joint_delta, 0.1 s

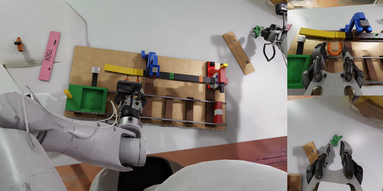R joints -36 -47 36 -51 -25 5 27, 626 -435 67, 70 -2 -71, -4 -100 -1, 31. L joints 23 -58 38 -108 -50 52 77, 378 121 84, 91 -10 -41, -9 -100 3, 48. Camera 155 195 868, 23 -14 -96, -3 -99 14

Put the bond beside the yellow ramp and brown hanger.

R500500500500500500500501 L497498500502501498496456
